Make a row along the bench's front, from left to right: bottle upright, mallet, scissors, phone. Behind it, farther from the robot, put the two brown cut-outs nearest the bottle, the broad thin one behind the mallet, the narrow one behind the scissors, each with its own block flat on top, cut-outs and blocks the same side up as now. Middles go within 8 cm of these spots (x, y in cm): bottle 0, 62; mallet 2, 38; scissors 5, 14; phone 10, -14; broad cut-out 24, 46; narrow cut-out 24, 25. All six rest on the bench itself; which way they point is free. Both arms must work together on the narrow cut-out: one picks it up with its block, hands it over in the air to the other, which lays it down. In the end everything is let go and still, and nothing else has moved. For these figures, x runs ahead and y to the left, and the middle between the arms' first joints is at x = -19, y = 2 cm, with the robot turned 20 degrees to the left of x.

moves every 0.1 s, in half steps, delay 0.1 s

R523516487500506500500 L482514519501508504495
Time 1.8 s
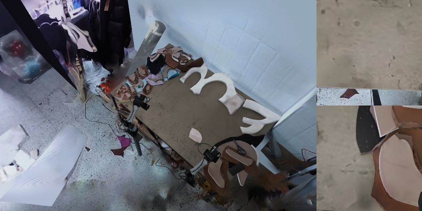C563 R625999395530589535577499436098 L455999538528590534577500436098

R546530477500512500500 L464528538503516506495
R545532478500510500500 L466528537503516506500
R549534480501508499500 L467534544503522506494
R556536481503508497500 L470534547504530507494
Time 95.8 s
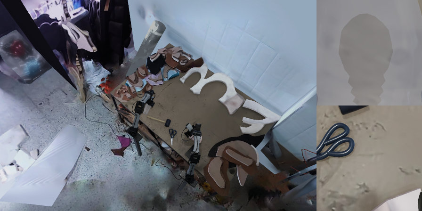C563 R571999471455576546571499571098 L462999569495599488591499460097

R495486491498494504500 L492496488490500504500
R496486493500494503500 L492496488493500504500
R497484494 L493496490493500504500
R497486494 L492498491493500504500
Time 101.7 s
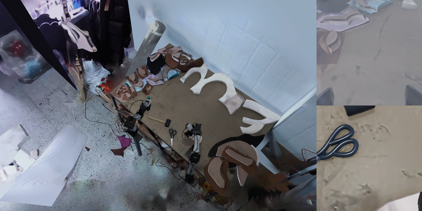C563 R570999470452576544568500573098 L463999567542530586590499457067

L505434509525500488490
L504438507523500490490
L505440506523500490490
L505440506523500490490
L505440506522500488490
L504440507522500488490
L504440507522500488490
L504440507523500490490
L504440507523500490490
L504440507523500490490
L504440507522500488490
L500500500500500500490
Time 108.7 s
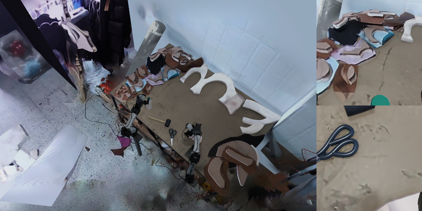C563 R570999470452576544568500573098 L455999564536529588593499462097

L444570540443484517500
L451568544447484513500
L455556546453484511500
L455550549457484509500
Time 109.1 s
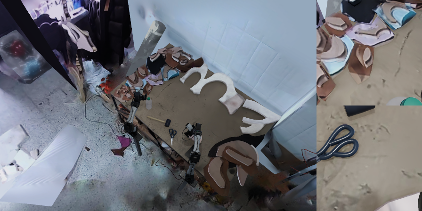C563 R570999470452576544568500573098 L445999576523552582597498474097

L469540525466490507500
L478552523467490506500
L485562525466490507500
L482570543463488507500
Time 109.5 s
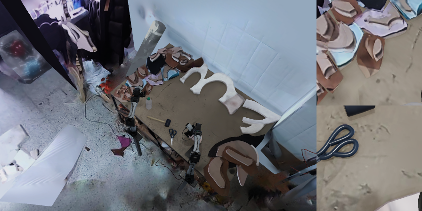C563 R570999470452576544568500573098 L442999584518561577598498479097

L488584543463488507500
L494594532464490505500
L502594523467492506500
L502564511474494504500
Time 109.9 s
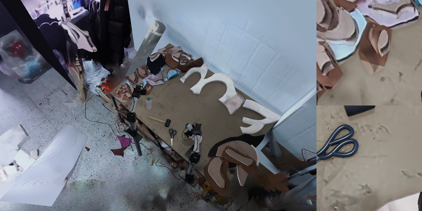C563 R570999470452576544568500573098 L441999593514571569598498483097

L506562513477494505500
L511566515479494503500
L515580522477494505500
L516568515480496505500
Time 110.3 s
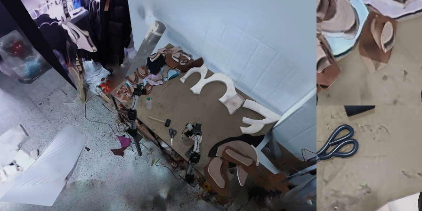C563 R570999470452576544568500573098 L442999597511576563599498485097

L519566518480496505500
L520560522481496503500
L523570531480496505500
L518562516481498503500
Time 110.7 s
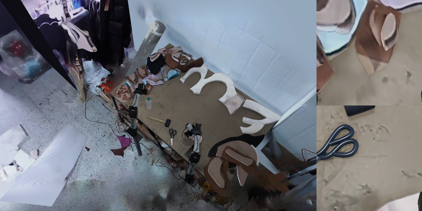C563 R570999470452576544568500573098 L444999603510581558599498486097

L516570512480498505500
L515562511480496505500
L518560516481496503500
L518564511480496505500
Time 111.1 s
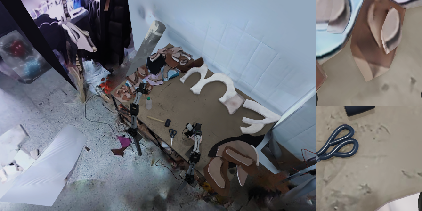C563 R570999470452576544568500573098 L447999608510584554599498486097

L511552498480498505500
L510544493481498506500
L508536490483498505500
L509538489483498505500
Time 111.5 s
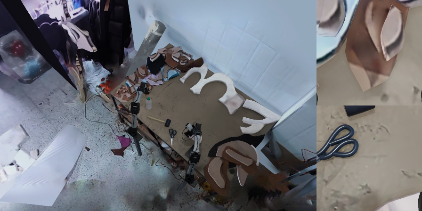C563 R570999470452576544568500573098 L448999612509585551599497486097

L506542486480498505500
L506542486480498505500
L506540483480498505500
L507540480480498505500
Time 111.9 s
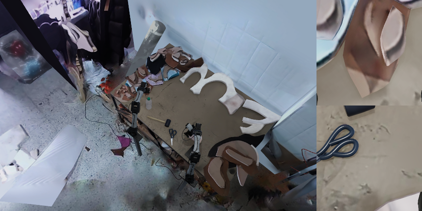C563 R570999470452576544568500573098 L449999614509586550599497487097

L507538480480498505500
L505532479481498506500
L505528476483498505500
L503526473483498505500
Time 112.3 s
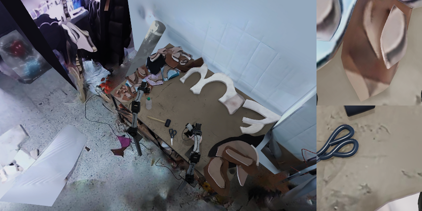C563 R570999470452576544568500573098 L450999615509587549599497487097

L503524473483498505500
L501524475483498505500
L501524475484498506500
L501524475484498506500
L501526475484498506500
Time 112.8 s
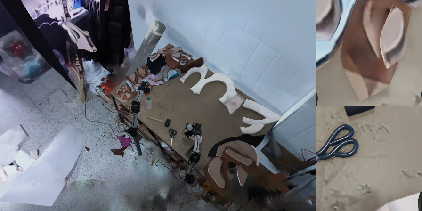C563 R570999470452576544568500573098 L450999615509587549599497487097

L501526475483498505500
L501526475483498505500
L501526475483498505500
L501526475483498505500
L501526475484498506500
L501524475486500505500
L500520476487500504500
L498520477487500504500
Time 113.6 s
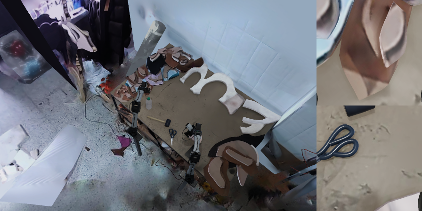C563 R570999470452576544568500573098 L450999614508588548599497487097

L498520477487500504500
L498520477487500504500
L498520477487500504500
L498520477487500504500
L500518479487500504500
L499516484490500504500
L499510490494500503500
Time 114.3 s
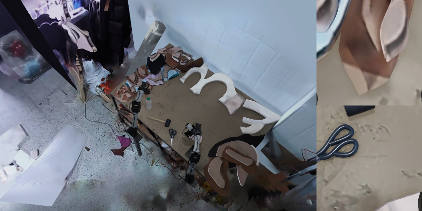C563 R570999470452576544568500573098 L450999612508590544599498487097

hold
hold
hold
hold
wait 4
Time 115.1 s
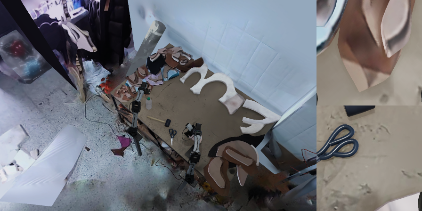C563 R570999470452576544568500573098 L450999611507590542599499487097

L503496500
L501496501
L504526504490498501500
L507550510480498502500
L507560510477498502500
L503572497473500503500
L501566486473500503500
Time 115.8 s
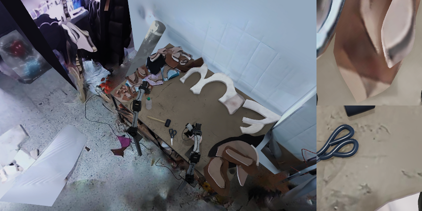C563 R570999470452576544568500573098 L451999615505593537599499488097

L502550490479500500500
L502532490486500499500
L501530489486500499500
L502528490487500498500
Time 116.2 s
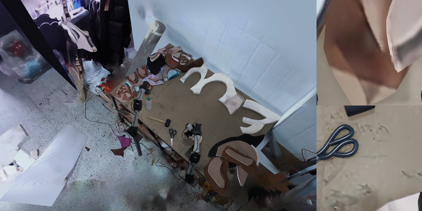C563 R570999470452576544568500573098 L451999614503596529599500488097

L504530496489500499500
L502528493490500498500
L500528492490500498500
L503526492490500498500
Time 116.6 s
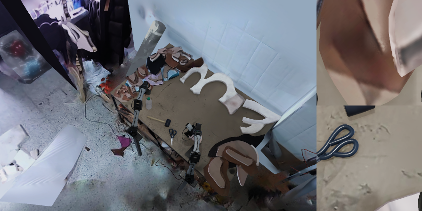C563 R570999470452576544568500573098 L451999614503597526599500488097

L503528494490500498500
L502530496490500498500
L500526492490500498500
L500518492492500497500
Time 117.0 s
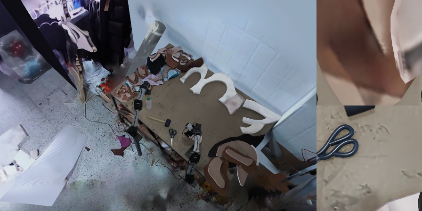C563 R570999470452576544568500573098 L451999615502597524599501488097

L502512493493500498500
L503510494494500497500
L502512493494500497500
L502514490494500497500
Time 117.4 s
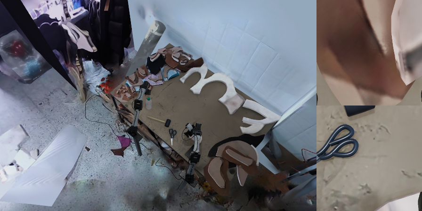C563 R570999470452576544568500573098 L451999615502597523599501488097

L500514492494500497500
L500514492494500497500
L500514492494500497500
L500514492494500497500
L500514492494500497500
L500514492494500497500
L500512492
L500510494
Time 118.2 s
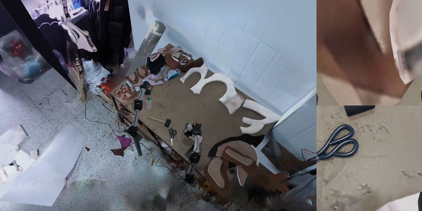C563 R570999470452576544568500573098 L451999614503598522599500488097

L500506497
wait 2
L497506497497500500500
L496510493496500501500
L496516487493500501500
L496518484491500502500
L495518486491500502500
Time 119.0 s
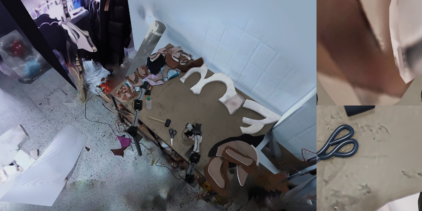C563 R570999470452576544568500573098 L451999613503598520599499488097

L496516487493500501500
L496514490
L496512493
L497508494
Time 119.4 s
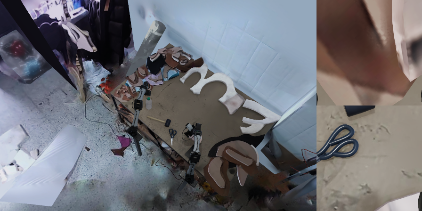C563 R570999470452576544568500573098 L451999612503598518599499488097

L499506496
L499506496
L499506496
L499506496
L499506496
L499506496
L497506497
L497506497
L497506497
L500506497
L500506497499500501495
L500506497499500501495
L499504499499500501494
L496504498499500501494
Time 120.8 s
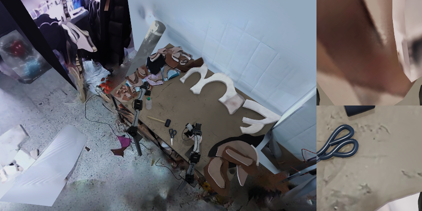C563 R570999470452576544568500573098 L451999612503598518599499488093

L496504498499500501494
L497502500500500500494
L499502499500500500494
L499502499500500500494
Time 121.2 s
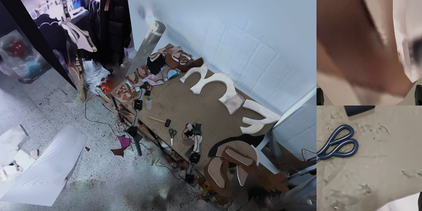C563 R570999470452576544568500573098 L451999612503598518599499488084

L500502497499500501494
L500502497499500499494
L500502497499500499494
L500502497499500499494
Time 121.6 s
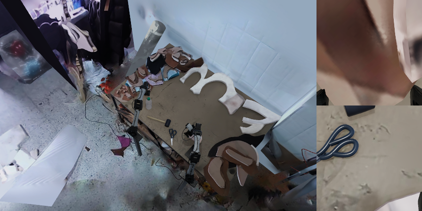C563 R570999470452576544568500573098 L451999612502598518599500488075

L502502496499500499494
L502502496499500499494
L502502496499500499494
L502502496499500499495
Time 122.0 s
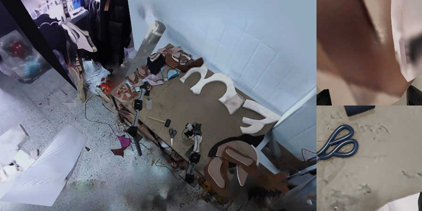C563 R570999470452576544568500573098 L451999612502598518599500488070

L502502496499500499495
L502502496499500499507
L502502496
L502502496
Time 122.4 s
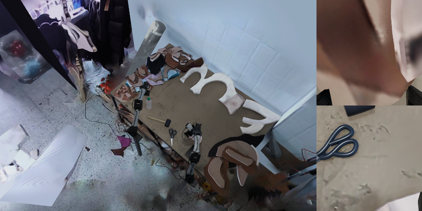C563 R570999470452576544568500573098 L451999612502598518599500488069

L502502496
L502502496
L503502497
L503502497
hold
L502474496501500499500
L499448493506500497500
L499422490509500498500
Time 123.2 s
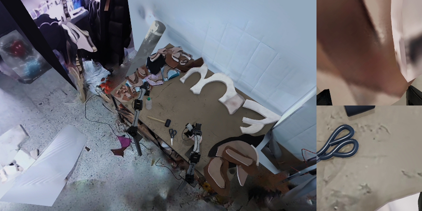C563 R570999470452576544568500573098 L451999612502598518599500488069

L498398491513500496500
L497374500521500497500
L497360503524500497500
L517362498526504498500
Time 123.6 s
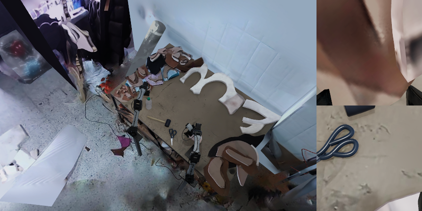C563 R570999470452576544568500573098 L451999608504598517599498488069

L536374492526508498500
L556392481523512501500
L573406474520516501500
L559422484518514502500
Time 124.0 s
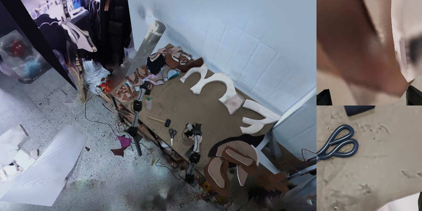C563 R570999470452576544568500573098 L457999605507597523598497483069

L557434486518514502500
L557442486515514502500
L546446491515510502500
L550454495515510502500
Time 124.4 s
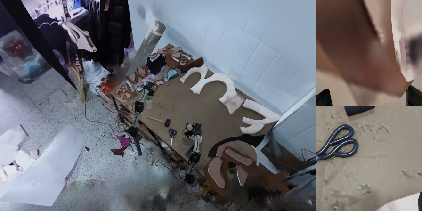C563 R570999470452576544568500573098 L468999600510597523597497474069

L548464499515510502500
L542470502515508502500
L534474507515506502500
L528478513515506502500
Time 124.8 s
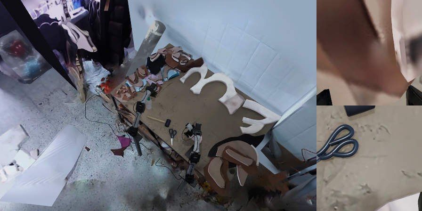C563 R570999470452576544568500573098 L476999596511597523595497468069

L523480517513504502500
L519482518513504502500
L520484519513504502500
L519488518513504502500
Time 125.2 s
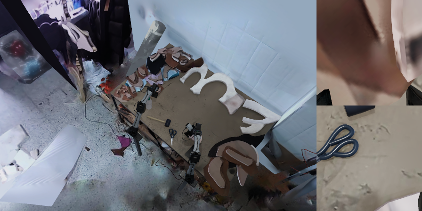C563 R570999470452576544568500573098 L479999595512597523594497465069

L522490518511504503500
L522490518513504502500
L519490521513502502500
L512486522513502502500
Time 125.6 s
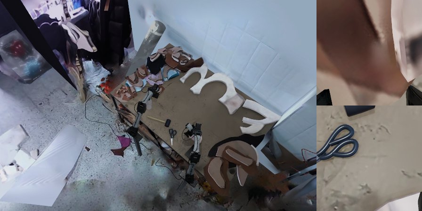C563 R570999470452576544568500573098 L482999594512597522593497463069

L507484523513500502500
L506484524513500502500
L506484524513500502500
L506482524513500502500
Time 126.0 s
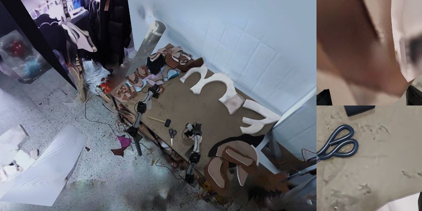C563 R570999470452576544568500573098 L482999594512597522593497463069

L506482524513500502500
L506480524513500502500
L505478523513500502500
L505478523513500502500
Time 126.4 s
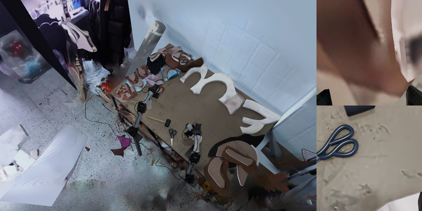C563 R570999470452576544568500573098 L482999594512597522593497463069

L503478521513500502500
L503478521513500502500
L503480521513500502500
L503478521513500502500
L523480498513506502500
L542480475511512503500
L545480470511514503500
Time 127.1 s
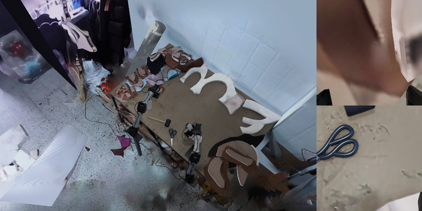C563 R570999470452576544568500573098 L483999593512597520592497462069

L556458463517516501500
L557436470521516497500
L549430477523514495500
L554436476523516495500
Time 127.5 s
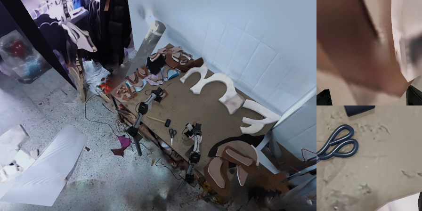C563 R570999470452576544568500573098 L491999582511598515588497453069

L554450467519516497500
L547456471517514498500
L554458470519516497500
L557458467519516497500
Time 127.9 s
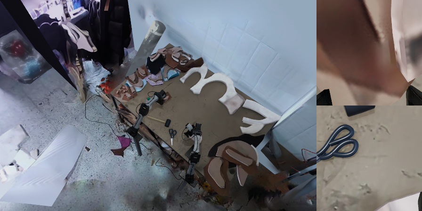C563 R570999470452576544568500573098 L499999573512598514584497445069

L549454477520514495500
L555458474520516495500
L555462471519516494500
L548462481519512494500
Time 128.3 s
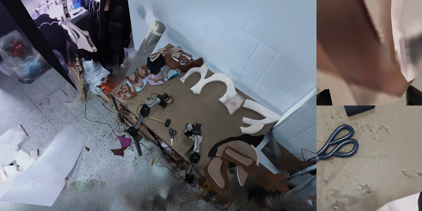C563 R570999470452576544568500573098 L507999564512598512578498438069

L552466477519514494500
L558470474519516494500
L549468485519512494500
L549478485516512494500
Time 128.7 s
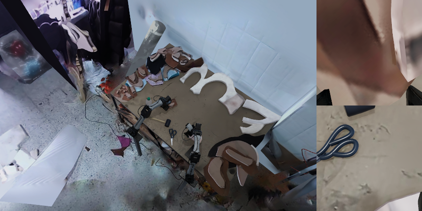C563 R570999470452576544568500573098 L514999556513598511572498431069

L546490491514510495500
L534492502514508495500
L528506507513506499500
L524520511511504501500
